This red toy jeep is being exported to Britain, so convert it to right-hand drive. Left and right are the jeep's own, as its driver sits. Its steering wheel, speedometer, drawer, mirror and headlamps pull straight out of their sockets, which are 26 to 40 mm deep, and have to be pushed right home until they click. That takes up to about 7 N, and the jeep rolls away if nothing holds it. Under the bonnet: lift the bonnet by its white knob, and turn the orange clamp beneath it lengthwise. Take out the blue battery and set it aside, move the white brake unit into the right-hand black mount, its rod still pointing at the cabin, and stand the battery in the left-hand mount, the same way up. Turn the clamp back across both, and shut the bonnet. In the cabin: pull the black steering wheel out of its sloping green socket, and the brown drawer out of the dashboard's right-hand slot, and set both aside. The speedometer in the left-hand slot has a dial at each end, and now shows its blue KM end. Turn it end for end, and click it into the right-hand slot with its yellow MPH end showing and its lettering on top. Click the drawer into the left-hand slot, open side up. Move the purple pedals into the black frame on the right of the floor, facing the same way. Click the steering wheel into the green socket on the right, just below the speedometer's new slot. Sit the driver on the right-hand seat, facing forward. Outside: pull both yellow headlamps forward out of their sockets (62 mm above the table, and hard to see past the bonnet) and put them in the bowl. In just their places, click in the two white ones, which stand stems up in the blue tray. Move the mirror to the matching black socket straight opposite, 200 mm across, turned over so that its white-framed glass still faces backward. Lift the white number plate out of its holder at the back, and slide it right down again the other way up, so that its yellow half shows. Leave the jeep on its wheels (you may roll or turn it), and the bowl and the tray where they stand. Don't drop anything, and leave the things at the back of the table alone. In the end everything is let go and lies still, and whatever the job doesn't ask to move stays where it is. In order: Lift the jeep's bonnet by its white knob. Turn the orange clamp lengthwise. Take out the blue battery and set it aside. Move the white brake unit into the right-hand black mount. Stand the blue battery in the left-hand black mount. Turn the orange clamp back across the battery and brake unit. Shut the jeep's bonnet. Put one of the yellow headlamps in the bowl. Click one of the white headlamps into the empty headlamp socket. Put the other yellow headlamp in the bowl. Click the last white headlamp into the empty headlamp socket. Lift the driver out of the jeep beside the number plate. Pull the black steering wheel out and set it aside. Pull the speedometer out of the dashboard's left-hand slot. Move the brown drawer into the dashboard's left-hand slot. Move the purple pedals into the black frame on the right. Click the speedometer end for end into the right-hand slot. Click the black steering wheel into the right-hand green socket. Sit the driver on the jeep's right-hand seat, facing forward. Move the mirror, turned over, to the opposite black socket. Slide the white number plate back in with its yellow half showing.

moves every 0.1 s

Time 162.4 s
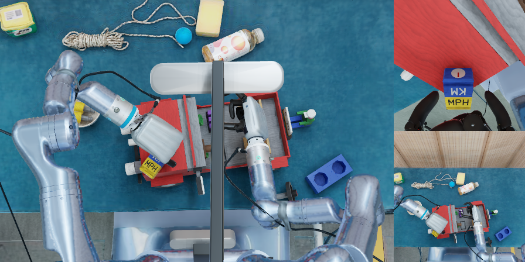C576 R516798338406500535535499594057e590754272 L480791307481594472581500442056e440707299

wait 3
L499509499
L499518499
L499518499
L500513500
L501506500500500500460
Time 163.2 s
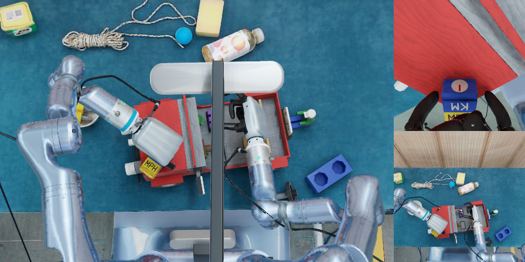C576 R516798338406500535535499594057e590754272 L479797307480594472581500442057e440713298

L501502500500500500460
L501500501500500500462
L501500501500500500466
L500500500500500500466
L500500500500500500466
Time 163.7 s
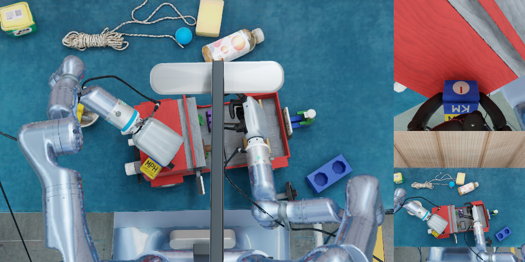C576 R516798338406500535535499594057e590754272 L479798307480594472581500441039e440713298

L502491502501497500490
L503482504501495500490
L507482510501488500490
Re499496505 L511488513501483500490
Re499496506 L511490514501480500490
